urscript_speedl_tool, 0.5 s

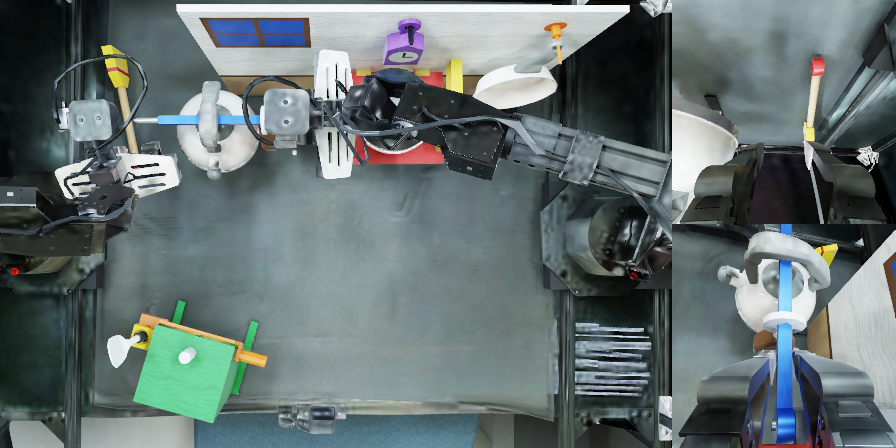R -50 671 156, -67 73 13, -2 -19 98, 13. L -277 738 128, -7 81 59, -99 -1 -12, 40. Camera 868, 2 100 2, 100 -2 0

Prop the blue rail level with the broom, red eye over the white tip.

speedl(in_tool([0.000, 0.000, 0.000, 0.00, 0.00, 0.00]), a=5) # right
rq_move(255) # right
speedl(in_tool([0.026, 0.044, 0.066, 0.00, 0.02, -0.07]), a=5) # left
rq_move(92) # left
